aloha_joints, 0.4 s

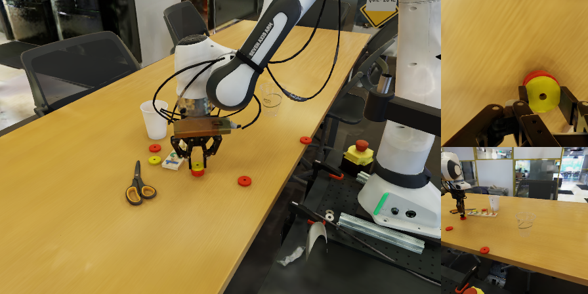R joints 4 13 19 -133 -9 146 79, 481 204 32, 0 0 -100, 77 64 0, 37. Camera 29 830 587, 43 -72 -54, -86 -52 0
[0.064, 0.234, 0.329, -2.326, -0.149, 2.551, 1.379, 0.42]

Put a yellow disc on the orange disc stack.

[0.064, 0.226, 0.330, -2.330, -0.148, 2.549, 1.377, 0.30]
